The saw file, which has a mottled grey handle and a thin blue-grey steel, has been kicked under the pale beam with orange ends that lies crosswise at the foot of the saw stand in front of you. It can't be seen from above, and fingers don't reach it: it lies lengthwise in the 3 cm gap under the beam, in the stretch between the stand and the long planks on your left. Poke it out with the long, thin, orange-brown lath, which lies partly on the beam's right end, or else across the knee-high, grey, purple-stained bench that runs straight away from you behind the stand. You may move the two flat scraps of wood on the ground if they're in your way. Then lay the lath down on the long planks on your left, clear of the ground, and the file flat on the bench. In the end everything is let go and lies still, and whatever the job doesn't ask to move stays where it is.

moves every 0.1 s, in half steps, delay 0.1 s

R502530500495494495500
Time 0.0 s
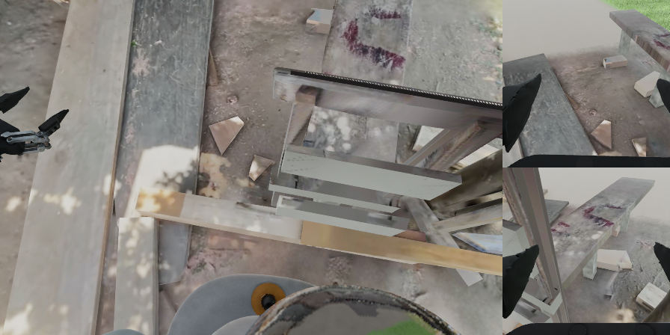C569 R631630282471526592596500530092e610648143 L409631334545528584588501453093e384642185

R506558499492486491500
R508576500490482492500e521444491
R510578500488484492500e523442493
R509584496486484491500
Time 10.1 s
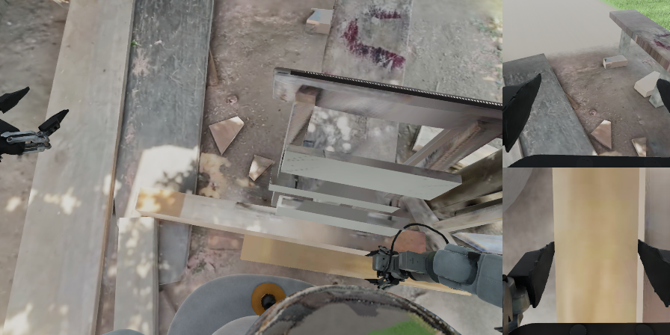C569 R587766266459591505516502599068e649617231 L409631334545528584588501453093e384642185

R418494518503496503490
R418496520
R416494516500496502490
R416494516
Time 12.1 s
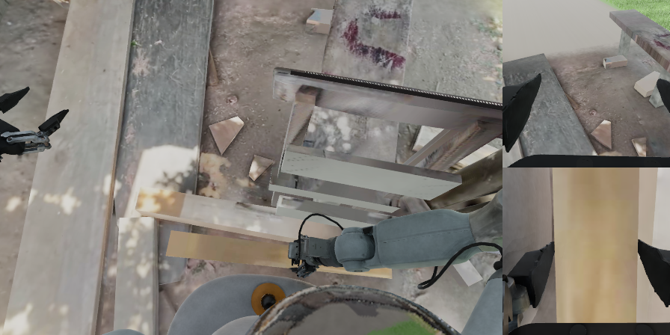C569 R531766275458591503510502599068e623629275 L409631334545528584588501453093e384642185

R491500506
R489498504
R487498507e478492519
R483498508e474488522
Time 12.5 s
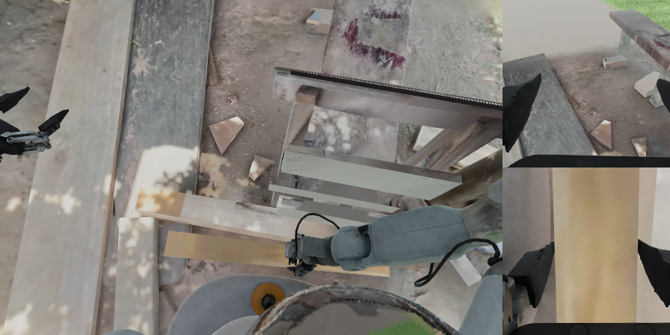C569 R529766275458591503510502599068e619628278 L409631334545528584588501453093e384642185

R491498506
R499500504
R499498504
R499498504
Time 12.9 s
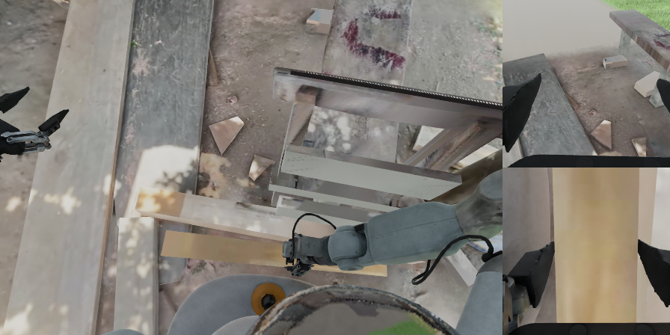C569 R528766275458591503510501599068e617627280 L409631334545528584588501453093e384642185

R499498504
R499498504
R499498504
R499498504
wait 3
L502506500e500502500
L506520501498502500500e500504502
L513542503495504503500e501510506
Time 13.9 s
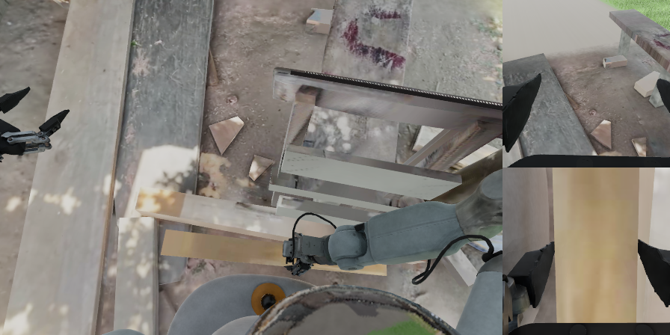C569 R527765276458591503510501599068e617627280 L409632334545529584588501452093e384642185

L521562504491506504500e500516510
L531580503489508504500e501520512
L544596503487512505500e501522514
L557610500487514505500e502526518
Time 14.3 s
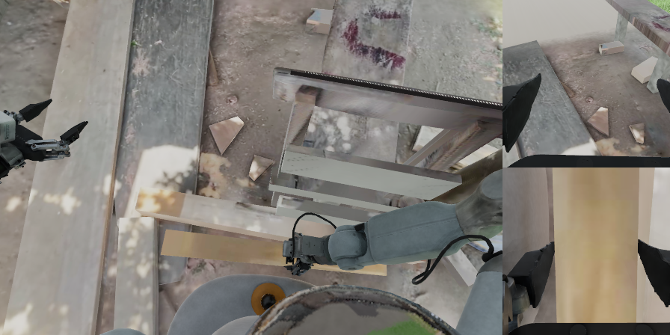C569 R527765276458591503510501599068e617627280 L413646334548536580586501449093e384645187

L567620496485516507500e502530520
L581628487483520508500e503532524
L592632480484524510500e504534528
L600636472484528512500e504534530
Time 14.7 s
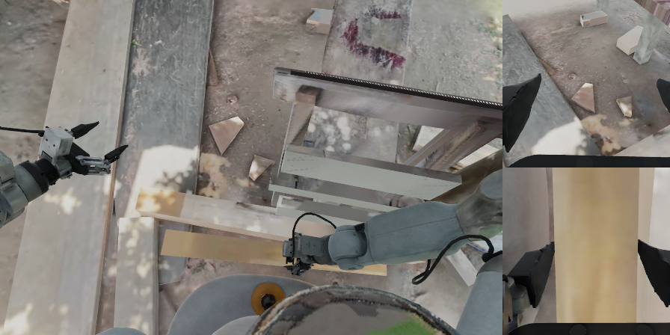C569 R527765276458591503510501599068e617627280 L427671333554548569579500439093e385651191

L609634464484530512500e503534534
L613630455484532512500e504534536
L617626446485536514500e505532540
L617620436487538515500e505532542
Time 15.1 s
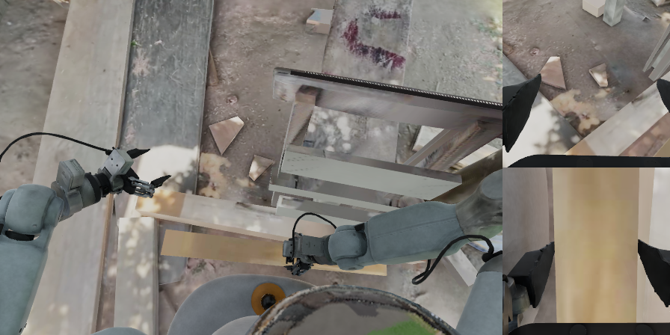C569 R527765276458591503510501599068e617627280 L448699325561561551564499423093e385657197

L615610428489540515500e505528542
L612604421489540515500e505526542
L601596417491540516500e505524544
L592586415493542516500e507522541
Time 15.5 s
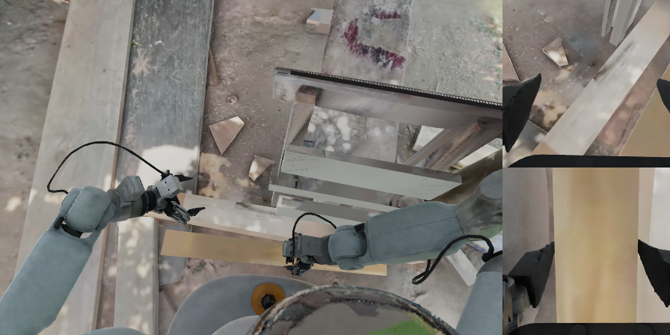C569 R527765276458591503510501599068e617627280 L469722311564572528541499409093e386663205

L582576415495540515500e507520541
L568568418497538515500e507516540
L556560420497536515500e504514538
L546552429499534513500e506512536
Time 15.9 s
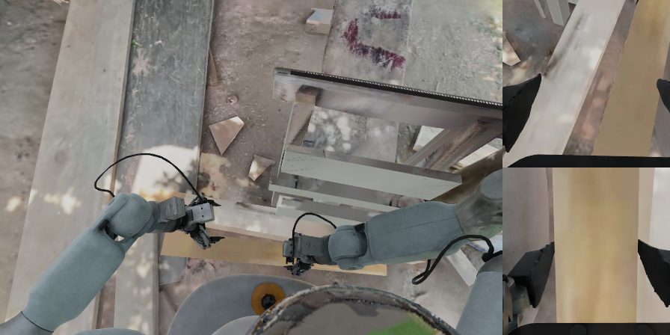C569 R527765276458591503510501599068e617627280 L484738294559580508514500401093e387666213

L535544437498530511500e505510532
L527536445500526510500e504508526
L517528457500520508500e503506522
L516518468499514506500e503504516
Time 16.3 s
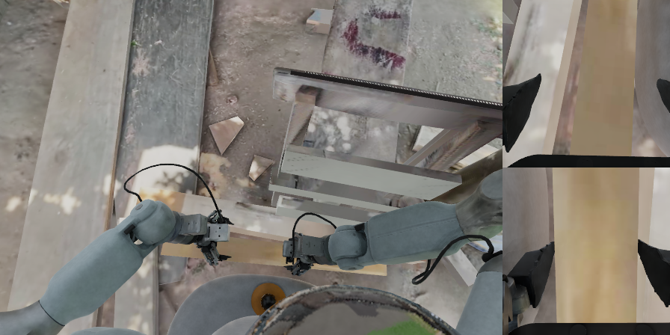C569 R527765276458591503510501599068e617627280 L489747283553585497495500400093e388668219

L508510482501508504500e502502510
L506504490e501500504
hold
hold
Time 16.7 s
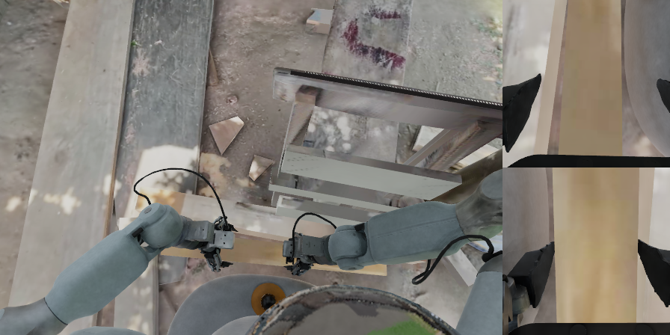C569 R527765276458591503510501599068e617627280 L491749279551586494490499401093e389669221

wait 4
L516524501
L529544500
L525536494
L518530496
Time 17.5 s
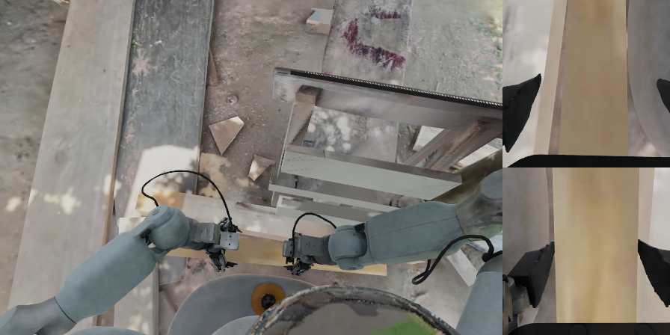C569 R527765276458591503510501599068e617627280 L494754279551586494489500401093e391672221

L520530500
L523530495
L516526499
L510518500
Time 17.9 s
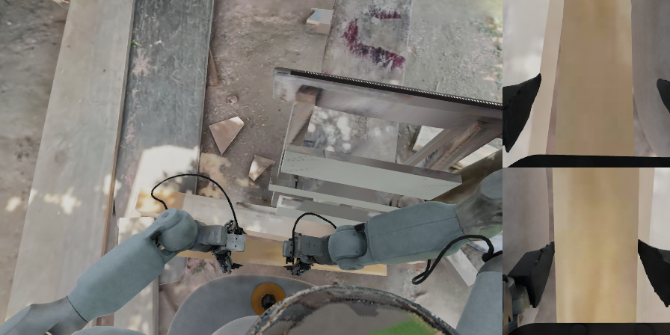C569 R527765276458591503510501599068e617627280 L498759279551586495489500401093e395676222

L508514500500502498500
L510512500
L508514500
L510514498e517516492
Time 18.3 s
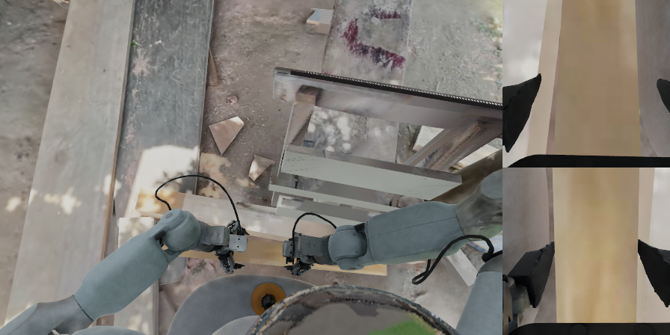C569 R527765276458591503510501599068e617627280 L500762279551586494488500401093e396678222

L510514500e517516492
L509512496
L503506497498498500460
L502502498498500500460
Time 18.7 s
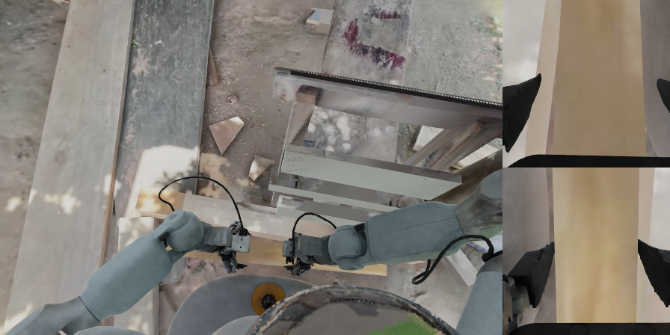C569 R527765276458591503510501599068e617627280 L501764279551586494488500401089e399680221

L502500498500500500460
L502500500500500500460
L502500500500500500460
L502500500500500500460
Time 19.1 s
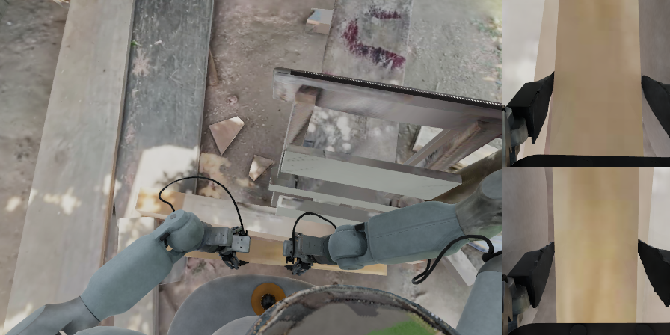C569 R528766276458591503510501599068e617627280 L501764279551586494489500401071e399680221

hold
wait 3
R498500498500498500525
R498500498500498500525
R500500498500500500522
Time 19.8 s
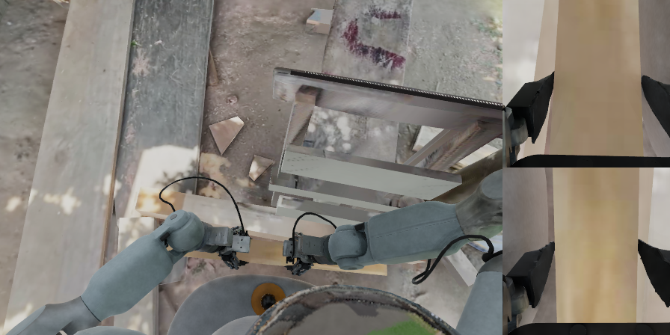C569 R528765276458591503510501600076e617627280 L501765279551586494489500401071e399680221

R500500502500500500510
hold
R503502503
R503502503
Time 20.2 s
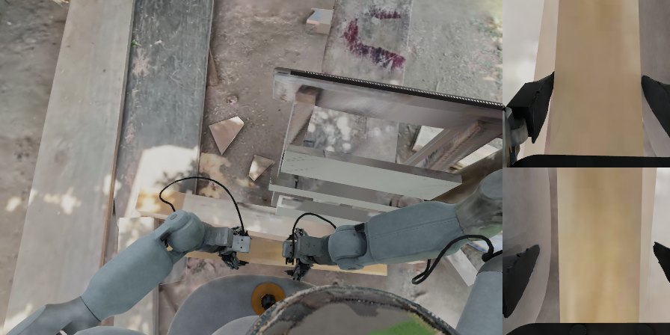C569 R527765275457590503510502600092e617626280 L501765278551586494489500401071e398680221

R503502503
R514488499 L470498502
R524474497 L440498507500498500490
R531466491 L419502512
R523476491 L442500508500496502490
R530488489 L442500508
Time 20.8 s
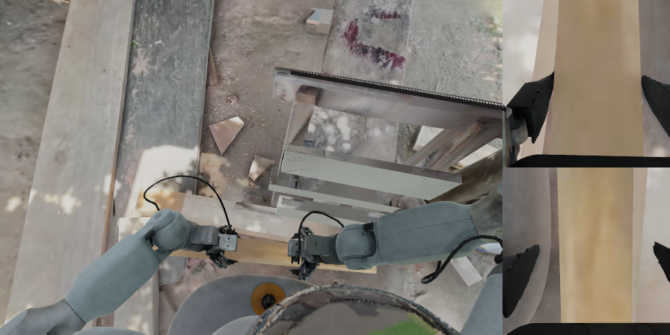C569 R531761276457590503510501600092e620622278 L491764280551586494490500401071e393674219

R540496487 L434498508500496500490
R548500487 L419502512
R535500490 L441502509
R535500490 L441502509
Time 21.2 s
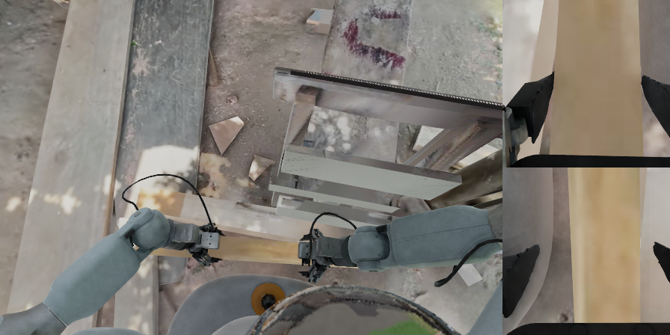C569 R538759274457590503510501600092e625618274 L479763281551586495491500400071e388667217

R538498488 L432498509500496500490
R546500488 L416502510
R535500490 L440502507
R535500490 L441502509
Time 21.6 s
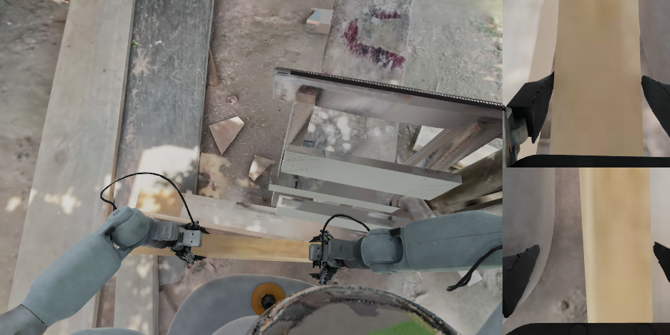C569 R545759273457590503509501600092e629615270 L467763282552586496493500400071e384661216

R541500489 L432498509500496500490
R548502487 L417500512
R535502490 L438502507
R535502492 L440502507
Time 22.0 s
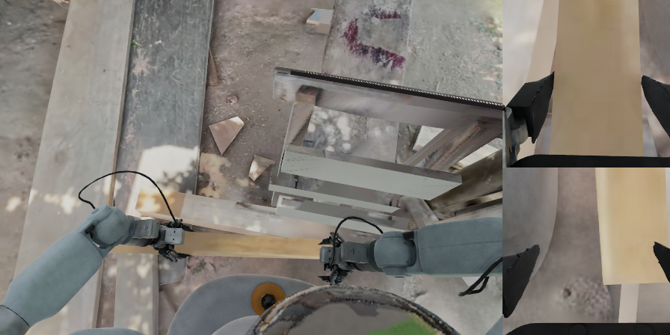C569 R552759271457590503509501600092e632613266 L455762284552585497495500400071e380654216

R541500491 L432500507498496502490
R551500491 L416500510499496504490
R538500494e520494469 L438500507
R536502494e520496469 L438500505500498502490
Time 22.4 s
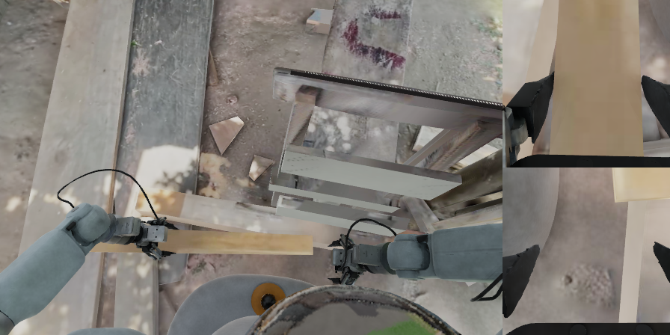C569 R559759269457590503509501600092e635610261 L443762286552586498496500400071e378649216

R540502493 L432500507500496500490
R547500492 L416500510
R537500492 L438500507
R537500492 L436500508498496502490
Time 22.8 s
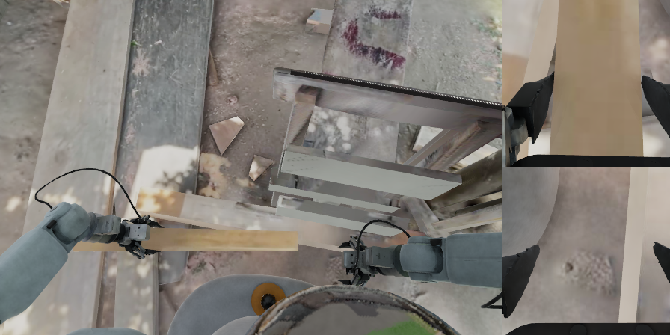C569 R566759268457590503509501600092e639609255 L431762287552585499498500400071e376645216

R541500491 L430498509
R549500489 L415498512500496502490
R535500492 L437498510
R535498492e515494466 L441496519500492502490
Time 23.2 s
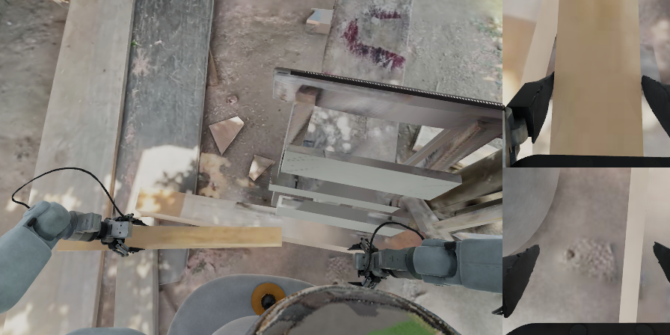C569 R573758267457590503509501600092e641607250 L418761289552585500500500400071e376643217

R541496489e518492459 L437494530500488500490
R547496490 L427490542502486500490
R534498495 L445494530502490500490
R535496492 L470492543502486500490
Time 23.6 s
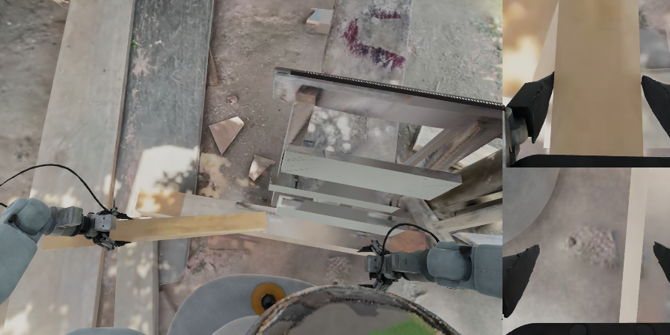C569 R580757265457590503509501600092e644605244 L407760294553585504507501400071e376645218

R543492489 L489486562503478495490
R550492487 L494480577505474495490
R533496493 L491488545503484497490
R531494491e509494465 L509488543503486497490
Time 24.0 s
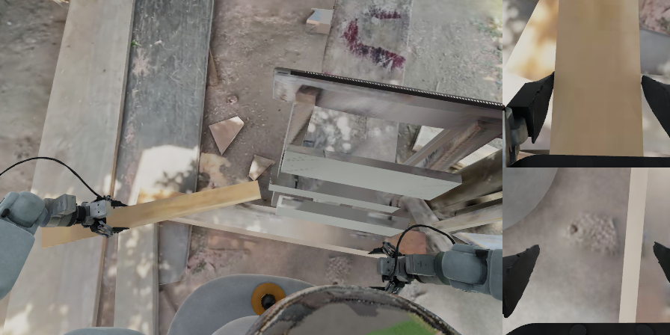C569 R588756264457590503509501600092e646602238 L405758305554583513521502402071e378648220

R536490486e511490459 L524488554503480497490
R544488486 L536482570507478494490
R533492491 L526484552505486495490
R533490491 L527486549505484495490
